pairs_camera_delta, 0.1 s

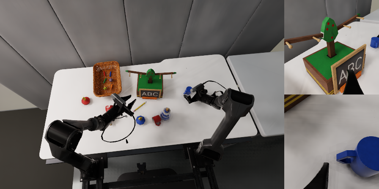R 330 -10 1070, -41 -26 87, 84 -49 25, 89. L -56 24 880, 65 -54 53, 73 62 -27, 32. Camera 982, -1 -47 -88

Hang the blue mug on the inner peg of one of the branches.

R: position x=-10 y=-8 z=+14 rotation rx=+0.6 ry=-0.1 rz=+0.2 grip=+1 | L: position x=+0 y=+0 z=+0 rotation rx=+0.1 ry=-0.1 rz=+0.0 grip=-1
